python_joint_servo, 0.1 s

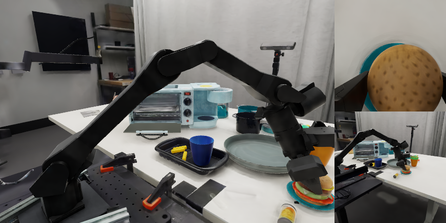R joints -33 140 111 -37 18 33, 445 -346 49, 17 -47 -87, -94 -34 0, 64. Camera -71 -389 332, 67 69 -26, 71 -70 -3
arm.servo_j([-0.568, 2.437, 1.940, -0.647, 0.308, 0.584])
arm.gripper.move(0.064)

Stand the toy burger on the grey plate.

arm.servo_j([-0.570, 2.416, 1.948, -0.672, 0.300, 0.566])
arm.gripper.move(0.057)
